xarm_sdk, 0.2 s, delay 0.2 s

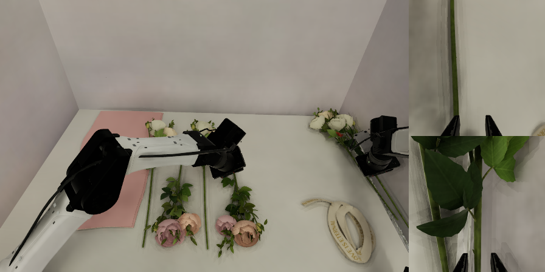R 444 -548 27, 40 -40 -83, 5 -89 46, 24. L 411 -84 58, 46 -44 -77, 5 -85 52, 27. Camera -156 16 691, 75 0 -66, 1 -100 1
right.set_servo_cartesian([443.8, -548.0, 27.2, 151.0, -19.4, 13.9])
right.set_gripper_position(218)
left.set_servo_cartesian([410.7, -84.3, 58.1, 146.1, -21.8, 17.7])
left.set_gripper_position(244)

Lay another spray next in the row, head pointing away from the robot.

right.set_servo_cartesian([446.0, -551.9, 14.9, 151.0, -19.5, 13.8])
right.set_gripper_position(214)
left.set_servo_cartesian([403.2, -53.4, 142.1, 145.7, -24.4, 10.2])
left.set_gripper_position(255)
